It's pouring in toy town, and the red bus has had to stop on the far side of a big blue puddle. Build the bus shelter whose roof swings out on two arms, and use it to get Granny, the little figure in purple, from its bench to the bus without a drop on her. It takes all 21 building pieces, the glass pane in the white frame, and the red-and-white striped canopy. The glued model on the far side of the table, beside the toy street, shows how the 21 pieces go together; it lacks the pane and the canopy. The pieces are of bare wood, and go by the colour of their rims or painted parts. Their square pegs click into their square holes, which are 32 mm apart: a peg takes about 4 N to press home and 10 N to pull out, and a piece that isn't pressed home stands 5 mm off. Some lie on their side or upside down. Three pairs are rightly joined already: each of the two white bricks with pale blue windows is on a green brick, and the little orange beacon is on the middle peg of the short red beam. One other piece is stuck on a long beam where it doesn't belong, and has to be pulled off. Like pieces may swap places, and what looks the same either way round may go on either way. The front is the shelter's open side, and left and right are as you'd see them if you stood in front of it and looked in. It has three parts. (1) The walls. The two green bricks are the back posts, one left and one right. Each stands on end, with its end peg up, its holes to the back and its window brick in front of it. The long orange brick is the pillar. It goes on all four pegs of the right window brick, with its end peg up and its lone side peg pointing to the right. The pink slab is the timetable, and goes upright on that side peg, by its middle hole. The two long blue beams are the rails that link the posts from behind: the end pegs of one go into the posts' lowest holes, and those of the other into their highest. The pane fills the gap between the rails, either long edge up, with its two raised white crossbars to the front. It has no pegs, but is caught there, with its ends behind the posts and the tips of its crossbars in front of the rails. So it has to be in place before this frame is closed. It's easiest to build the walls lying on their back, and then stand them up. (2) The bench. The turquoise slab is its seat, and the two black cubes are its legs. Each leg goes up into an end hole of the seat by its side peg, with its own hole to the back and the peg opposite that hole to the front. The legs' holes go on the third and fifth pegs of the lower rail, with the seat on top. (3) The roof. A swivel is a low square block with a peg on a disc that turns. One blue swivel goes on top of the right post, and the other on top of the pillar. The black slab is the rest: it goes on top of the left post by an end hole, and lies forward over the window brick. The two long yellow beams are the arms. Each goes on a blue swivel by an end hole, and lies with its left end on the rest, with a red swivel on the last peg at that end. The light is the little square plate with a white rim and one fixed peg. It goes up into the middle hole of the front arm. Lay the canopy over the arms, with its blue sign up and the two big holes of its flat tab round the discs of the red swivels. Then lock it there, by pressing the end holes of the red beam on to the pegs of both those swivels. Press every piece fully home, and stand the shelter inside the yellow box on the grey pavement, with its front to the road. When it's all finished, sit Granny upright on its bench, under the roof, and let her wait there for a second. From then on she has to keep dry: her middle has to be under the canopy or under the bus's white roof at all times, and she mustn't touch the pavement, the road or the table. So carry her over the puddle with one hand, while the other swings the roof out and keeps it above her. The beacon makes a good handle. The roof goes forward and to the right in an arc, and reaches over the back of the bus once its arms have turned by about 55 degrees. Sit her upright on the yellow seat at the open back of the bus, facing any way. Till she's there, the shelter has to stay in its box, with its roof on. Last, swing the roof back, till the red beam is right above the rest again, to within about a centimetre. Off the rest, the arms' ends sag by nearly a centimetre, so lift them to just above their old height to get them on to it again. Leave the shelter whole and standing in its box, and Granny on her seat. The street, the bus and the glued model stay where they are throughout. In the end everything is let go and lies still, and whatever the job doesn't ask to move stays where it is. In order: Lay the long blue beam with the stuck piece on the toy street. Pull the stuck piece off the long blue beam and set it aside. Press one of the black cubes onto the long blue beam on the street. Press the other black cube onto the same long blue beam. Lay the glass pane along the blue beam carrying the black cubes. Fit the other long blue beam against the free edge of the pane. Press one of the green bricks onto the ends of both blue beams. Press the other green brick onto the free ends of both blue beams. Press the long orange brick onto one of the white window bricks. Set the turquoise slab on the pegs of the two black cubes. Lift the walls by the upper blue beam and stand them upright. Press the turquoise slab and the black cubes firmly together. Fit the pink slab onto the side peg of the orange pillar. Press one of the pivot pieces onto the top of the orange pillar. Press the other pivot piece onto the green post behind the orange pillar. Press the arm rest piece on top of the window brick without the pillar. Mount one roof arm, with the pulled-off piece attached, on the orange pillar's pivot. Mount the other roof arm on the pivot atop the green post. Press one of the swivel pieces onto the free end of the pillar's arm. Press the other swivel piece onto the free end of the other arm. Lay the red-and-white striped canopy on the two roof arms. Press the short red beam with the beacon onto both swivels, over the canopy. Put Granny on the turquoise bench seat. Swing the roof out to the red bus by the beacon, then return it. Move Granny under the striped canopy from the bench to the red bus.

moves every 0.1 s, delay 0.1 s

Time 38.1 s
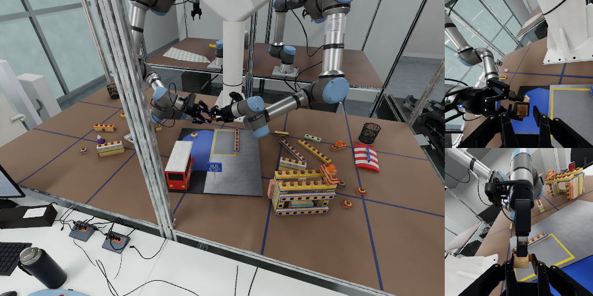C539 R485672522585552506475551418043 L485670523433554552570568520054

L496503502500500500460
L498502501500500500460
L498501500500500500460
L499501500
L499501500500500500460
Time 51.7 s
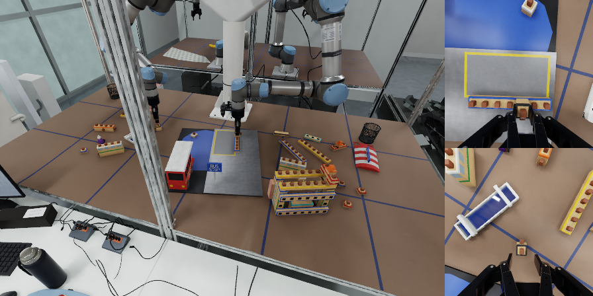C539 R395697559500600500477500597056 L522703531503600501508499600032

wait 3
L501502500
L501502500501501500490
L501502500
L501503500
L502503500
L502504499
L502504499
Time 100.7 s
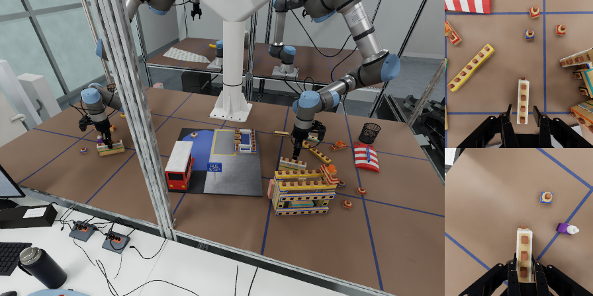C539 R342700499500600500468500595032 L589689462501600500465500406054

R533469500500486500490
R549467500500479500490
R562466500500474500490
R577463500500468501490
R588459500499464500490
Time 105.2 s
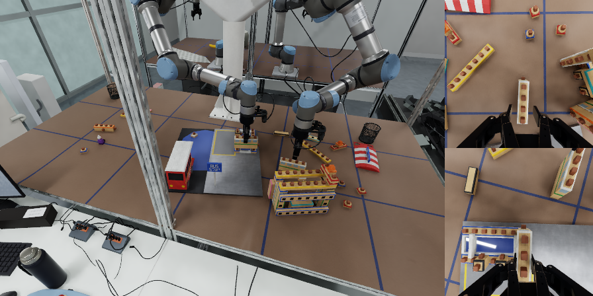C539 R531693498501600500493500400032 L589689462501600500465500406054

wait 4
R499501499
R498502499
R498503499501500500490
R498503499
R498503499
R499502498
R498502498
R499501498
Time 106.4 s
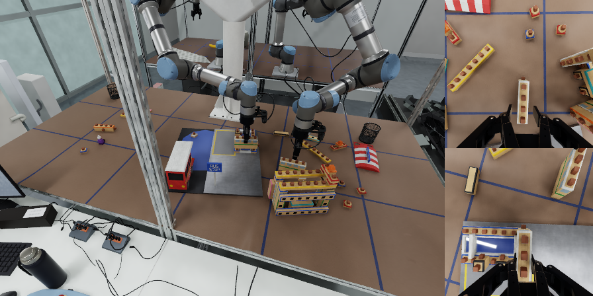C539 R531693498501600501493501400032 L589689462501600500465500406054

R499501498
R499500498
R499500498
R499500498
hold
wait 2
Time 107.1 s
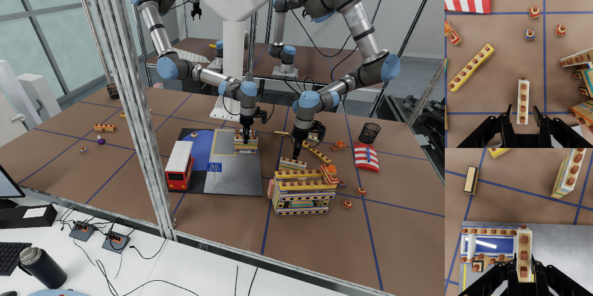C539 R531694497501600501493501400032 L589689462501600500465500406054

R500501500
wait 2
R500502501
hold
R500502501
R500502500
R500503500
R500503500
R500503501
R501502501
hold
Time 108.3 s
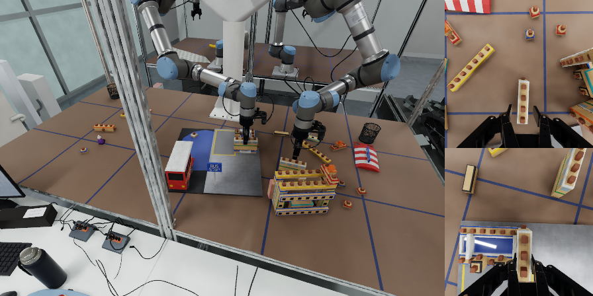C539 R530695497501600501493501400032 L589689462501600500465500406054

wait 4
R500501500
R500502500
R500502500
R500503499
R500503500
R499503500
R499503500
R499503500
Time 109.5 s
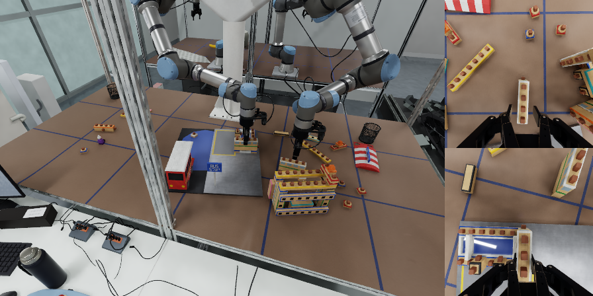C539 R531696497501600501493501400032 L589689462501600500465500406054

R499504501
R498504501
R498504501
R498504501
R497505501
R497505501
R497505502
R496506502
R496506502
R496506502
R496506502
R497506501
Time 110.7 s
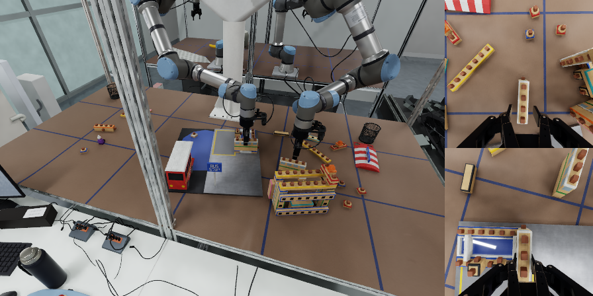C539 R531697497502600500493500400032 L589689462501600500465500406054

R497506501
R496507501
R496506501
R500500500
hold
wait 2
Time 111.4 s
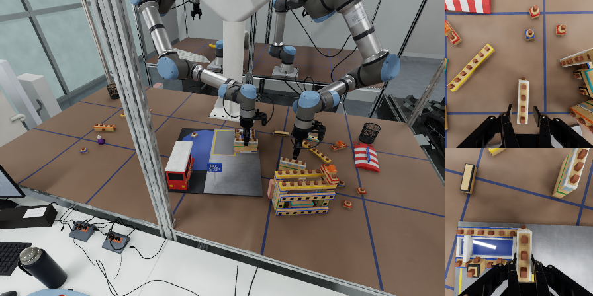C539 R531697497502600500493500400032 L589689462501600500465500406054

hold
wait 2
R500499500500500499514 L498507500
R500499500500500499513 L497513499500500501500
R500499500500500499513 L495523498
R500499500500500499513 L495531498
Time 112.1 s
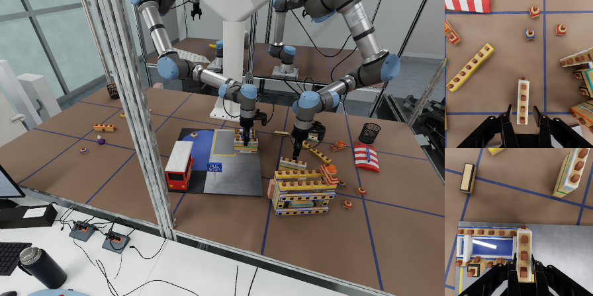C539 R531697498501600501493501400032 L589690462500600500465500406054

R499493499499500500512 L496530499
R498486499 L497527499
R498473499 L498524500
R497462499 L499521500
R496460499500500500508 L499520500
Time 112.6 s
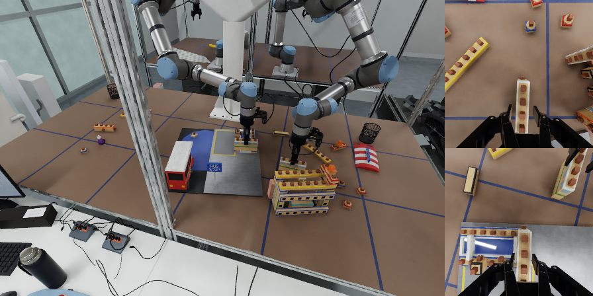C539 R531694498502600500493500400045 L588698461500600500465500406054

R496461499500500500508 L499520500
R488471502500500500508 L499517500
R480480504500500500508 L499513500
R464489508 L499508501500500500460
R449495512 L500503501500500500460
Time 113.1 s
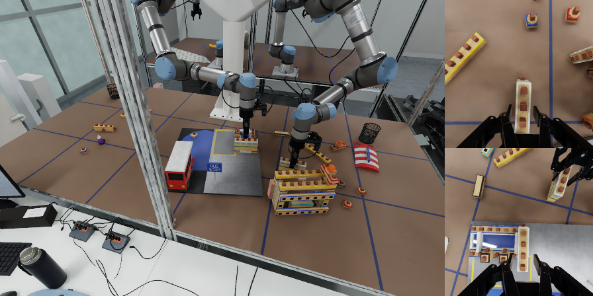C539 R529683498502600500493500400053 L588703461500600500465500406054

R430498517 L500501501500500500460
R416499521
R405499524 L500500500500500500460
R398499526 L500500500500500500468
R394500527 L500500500500500500468
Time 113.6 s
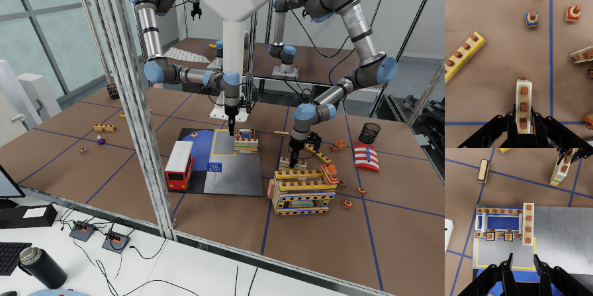C539 R509683504502600500493500400053 L587704461500600500465500406032

R392500527 L500500500500500500468
R392500528
R391499528
R392499528
R391499528
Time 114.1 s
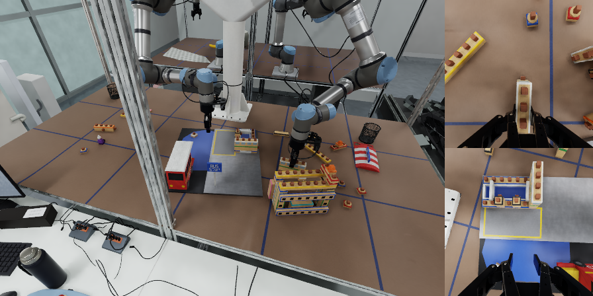C539 R477683512502600500493500400053 L587704461500600500465500406032

R392499528500500501500
R392499528
R392499528
R392499528
R392499527
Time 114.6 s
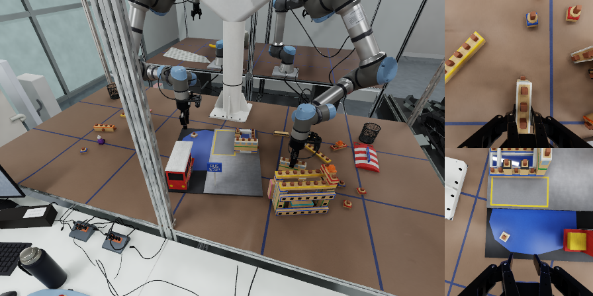C539 R444683521502600500493500400053 L587704461500600500465500406032

R393499527
R393499527
R393499528
R393500528
R392500528
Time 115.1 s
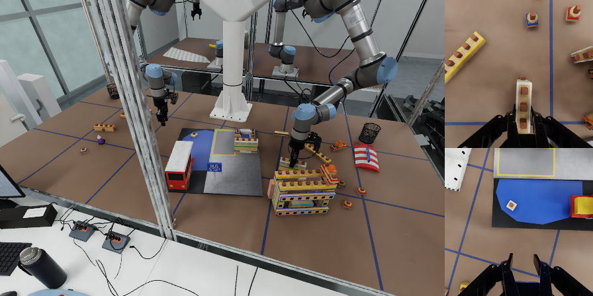C539 R412683529502600500493500400053 L587704461500600500465500406032

R392500528
R392500528500500501500
R393501528
R393503528
R392507528
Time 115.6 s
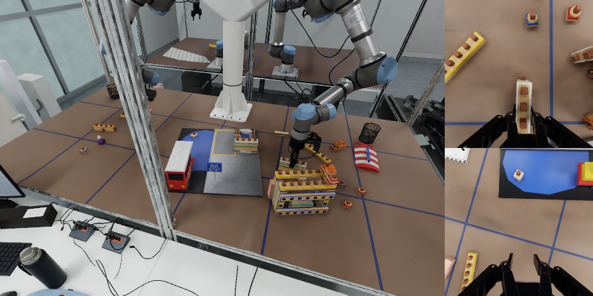C539 R380683538501600500493500400053 L587704461500600500465500406032

R392511528
R392515528
R393518528
R393521528
R394522529
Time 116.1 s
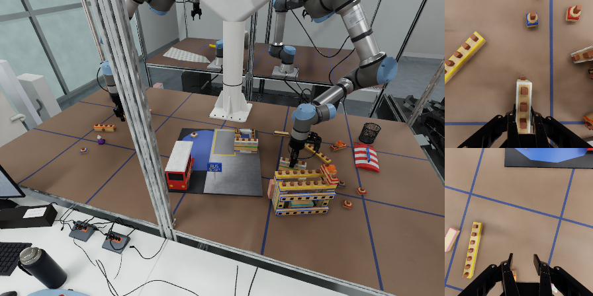C539 R348686546501600500493500400053 L587704461500600500465500406032

R400521527
R406520526
R418518522
R429515519
R446512515
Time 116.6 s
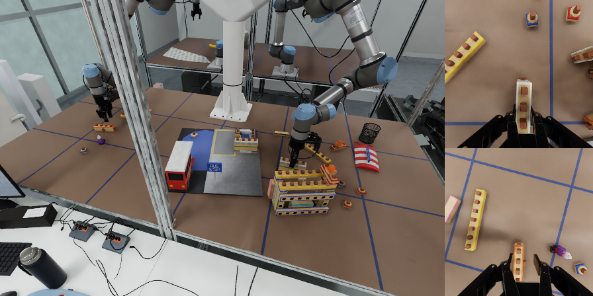C539 R320692554501600500493500400053 L587704461500600500465500406032

R459509511500501501500
R473506507
R483504504
R490503502
R494502501
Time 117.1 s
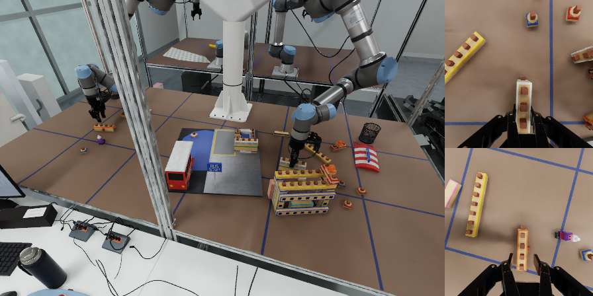C539 R308694557501600500492500400053 L587704461500600500465500406032

R497501500
R499500500
hold
hold
hold
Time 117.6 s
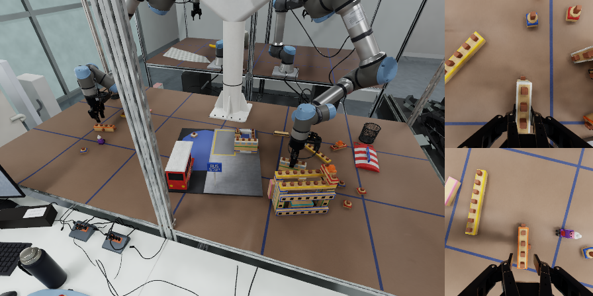C539 R307695558500600500492500400053 L587704461500600500465500406032

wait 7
L500494501
L500488501
L499478506
L498470510
L496468523500499500490
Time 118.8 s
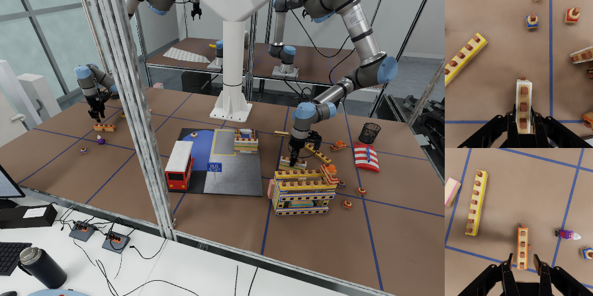C539 R307694557500600500492500400053 L587701462500600500465500406032

L494468534500498500490
L491467552500497500490
L488467567500496500490
L482469580500495500490
L478471588500495500490
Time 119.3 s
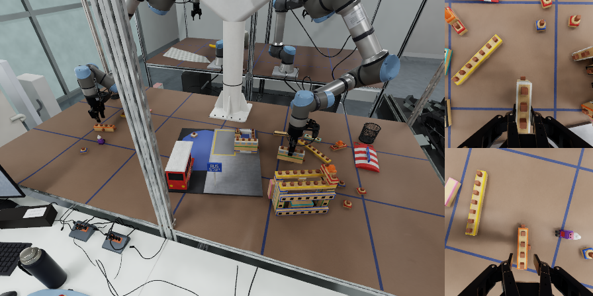C539 R307695557500600500492500400053 L586692473500600500467500405032

L472478593500494500490
L468484596500494500490
L464490597500493501490
L461494597500493501490
L456496596500492501490
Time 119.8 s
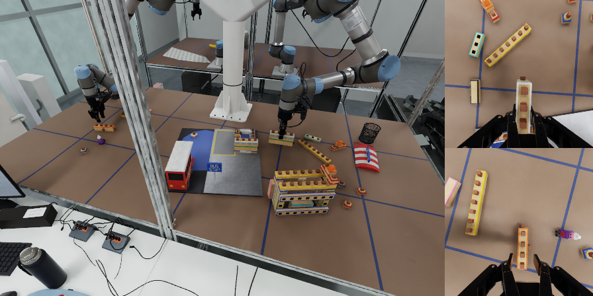C539 R307695558500600500492500400053 L577686501500600500473500404032

L452497594500492500490
L445498589500492500490
L439498585500491500490
L436499576500491500490
L435501569500491501490
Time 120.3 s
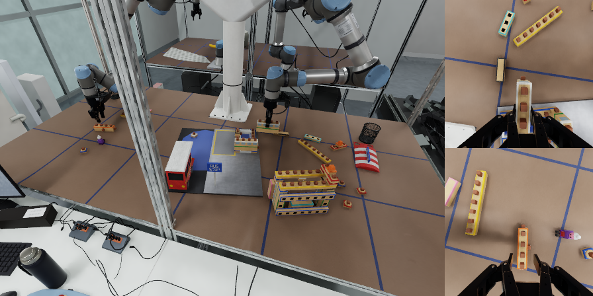C539 R307695558500600500492500400053 L563686528500600500481500402032

L436506555499492501490
L436512544499492501490
L443518529499493500490
L448521518499494500490
L459519510499496500490
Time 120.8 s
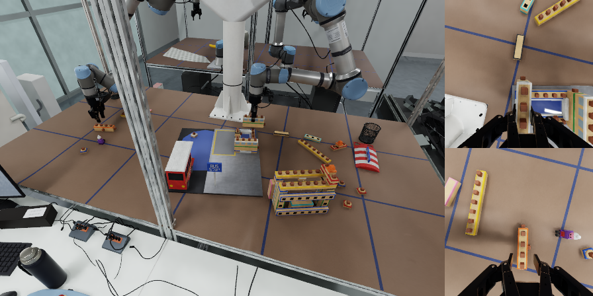C539 R307695558500600500492500400053 L544688544499600500490499401032

L468516505499497500490
L479511503
L487507501
L493504501
L496502501
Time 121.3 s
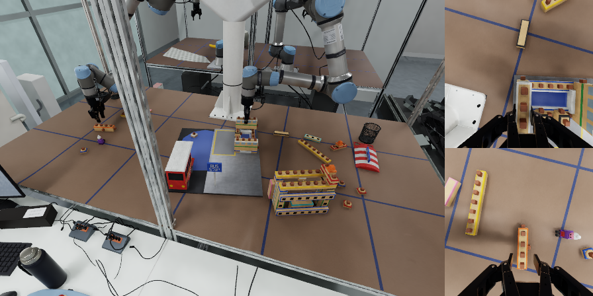C539 R307695558500600500492500400053 L535692546499600499493499400032

L498501500
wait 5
L500500500501500500490
L500501500502500499490
hold
L500502500
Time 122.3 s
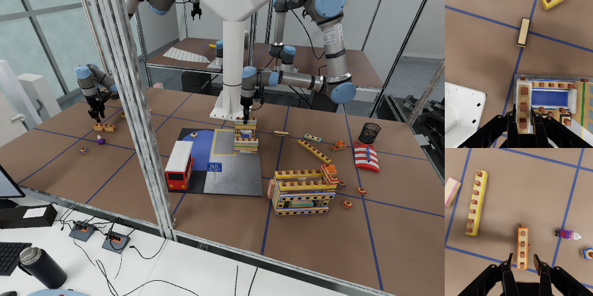C539 R307695558500600500492500400053 L534693546499600499493499400032

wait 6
L500501500
hold
L500502500
hold
hold
L500502501
L500502501
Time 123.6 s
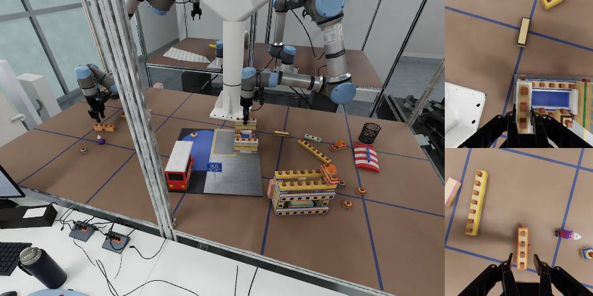C539 R307695558500600500492500400053 L534694546500600500493500400032

L500502501
L500503500
L500503500
L500502500
hold
hold
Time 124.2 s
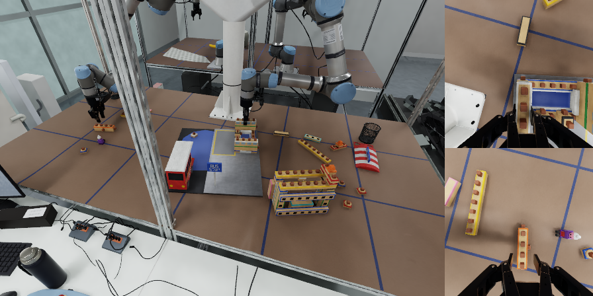C539 R307695558500600500492500400053 L534694546500600500493500400032

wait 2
L500501500
hold
L501502500
L501503500
L501504500
L501504500
L501504500
L501503500
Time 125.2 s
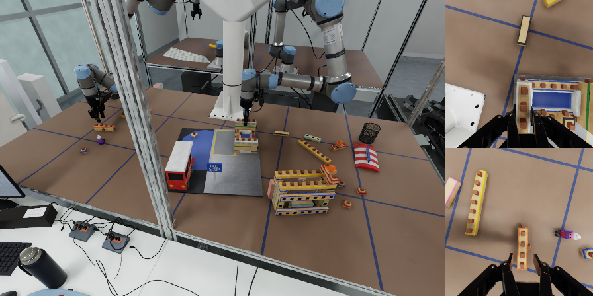C539 R307695558500600500492500400053 L534695546500600500493500400032

L501503500
L501503500
L501503500
L502503500
L502503500
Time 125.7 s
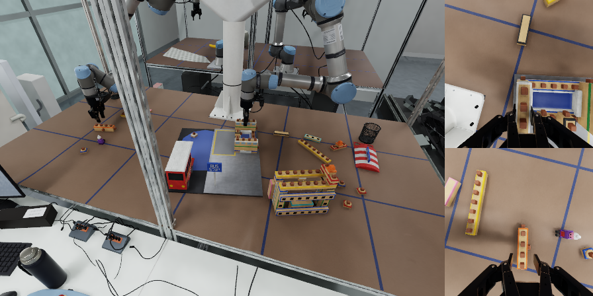C539 R307695558500600500492500400053 L534696546500600500493500400032

L502503500
L502503500
L502503500
L502504500
L502503500
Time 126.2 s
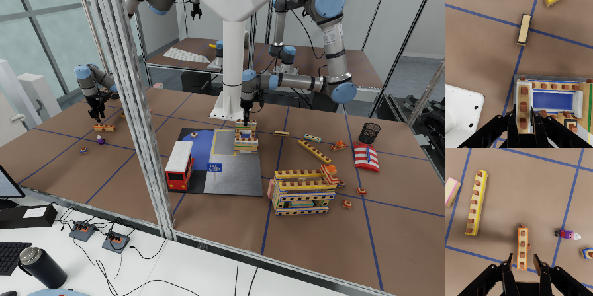C539 R307695558500600500492500400053 L535697546500600500493500400032

L501503499
L500500500
hold
L500499500
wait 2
R500506500 L501499500500500500514
R500512500 L500499500500500500514
R500522499 L500499500500500500514
R500530499 L500499500500500500514
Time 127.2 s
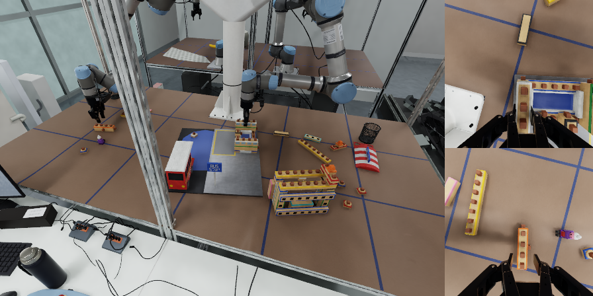C539 R307695558500600500492500400053 L535697547500600500493500400032

R500531499 L500492500500500500513
R500529499 L500485500
R500523500 L500470498
R500518500 L501458496
R500513500 L506449486
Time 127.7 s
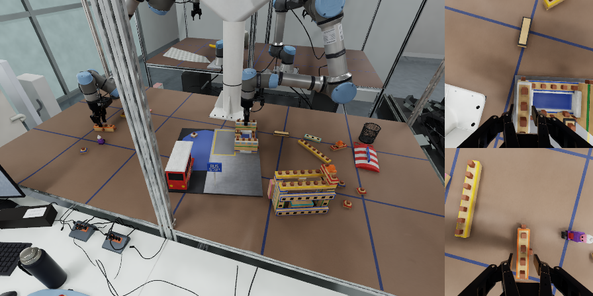C539 R307704557500600500492500400053 L535694547501600501493501400046

R501509500 L512444477
R501505499500500500460 L520447464
R501502499500500500460 L526451454
R501500499500500500460 L534463442
L540474434
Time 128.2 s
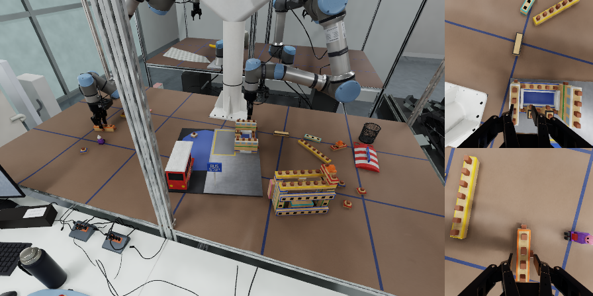C539 R307706557500600500492500400048 L539679539500600501493501400046

R500500500500500500460 L546484424
R500500500500500500468 L550490416
R500500500500500500469 L550496416
R500500500500500500469 L549502418
L543505428
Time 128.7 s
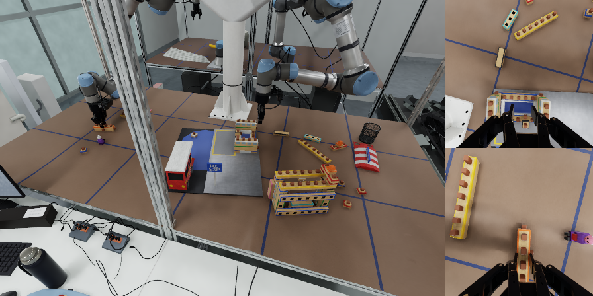C539 R307706557500600500492500400031 L553674517500600501493501400046

L538508438
L529508452
L522507463
L514505476
L508503485
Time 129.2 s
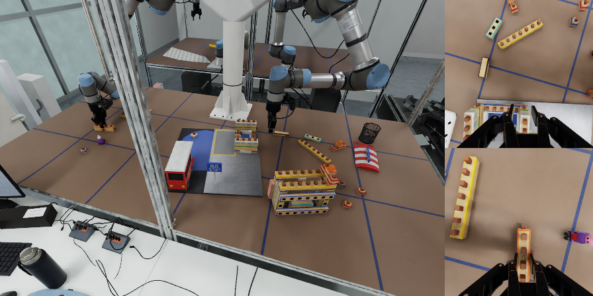C539 R307706557500600500492500400031 L563676499500600501493501400046

L504502492
L502501495
L501500497
L500500498
hold
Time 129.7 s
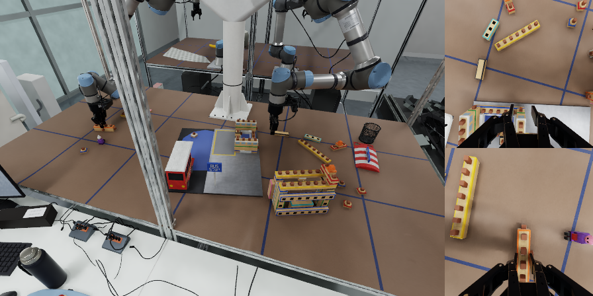C539 R307706557500600500492500400031 L565677497500600501493501400046

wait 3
R500493500 L506497499
R501486500 L512495497
R506477498 L528490492
R512471497 L541485488
R527469494 L560479482
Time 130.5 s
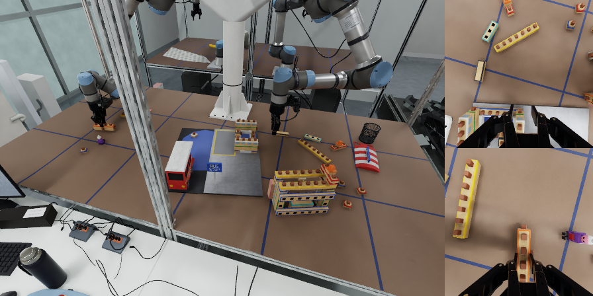C539 R308703557500600500492500400031 L568676495500600500493500400046

R540469490 L574474478
R558467486 L586470474
R573466482 L593468472
R585464479 L592468473
R592462477 L589470474
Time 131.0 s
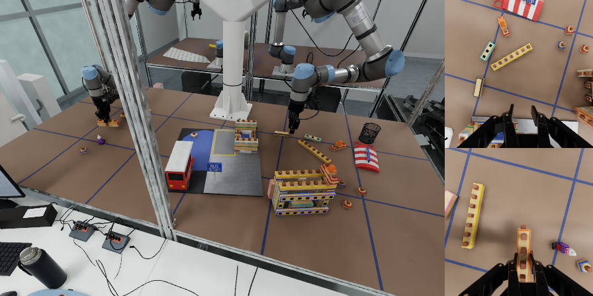C539 R321693553500600500492500400031 L590669488500600500493500400046

R598461476 L577473478
R600461475 L567477481
R602464475 L551482486
R603468475 L539486490
R605475475 L525491494
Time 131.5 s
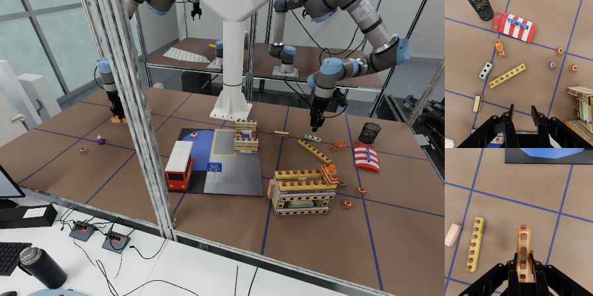C539 R350682546500600500492500400031 L612661481500600500493500400046

R606480474 L515494497
R607487474 L508497499
R608492473 L504498500
R609496473 L502499501
R609498473
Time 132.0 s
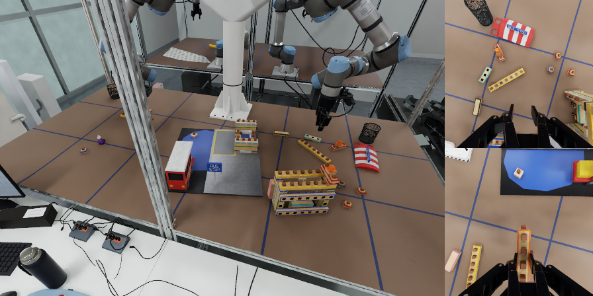C539 R381677537500600500492500400031 L617660480500600500493500400046

R609498473
R609499473
R609500474
R609500474
R609500474
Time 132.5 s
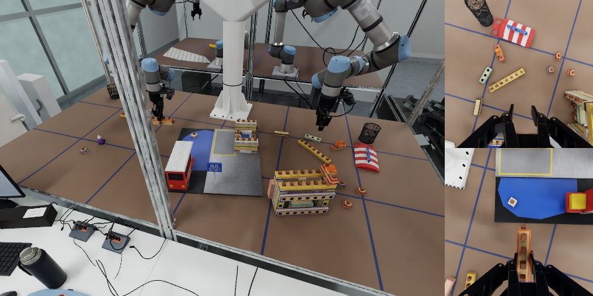C539 R413676528500600500492500400031 L617659480500600500493500400046

R609500473
R609500473
R609500473
R609500473
R609500473
